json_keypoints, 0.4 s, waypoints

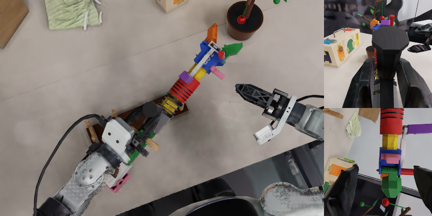R 262 -182 218, 74 67 -9, -16 30 94, 64. L 263 14 261, 48 -88 -2, -88 -48 2, 22. Camera 66 65 940, 28 -10 -96, -33 -94 0
{"right": {"points": [174.2, -262.4, 229.0, 269.2, -194.6, 178.7, 255.8, -169.2, 257.4]}, "left": {"points": [206.0, 119.0, 263.6, 245.1, 3.7, 261.7, 281.7, 23.6, 260.8]}}

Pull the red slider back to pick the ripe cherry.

{"right": {"points": [174.2, -262.4, 229.1, 269.2, -194.6, 178.7, 255.8, -169.1, 257.4]}, "left": {"points": [211.2, 111.3, 266.7, 259.9, 1.1, 265.2, 277.5, 10.7, 264.8]}}
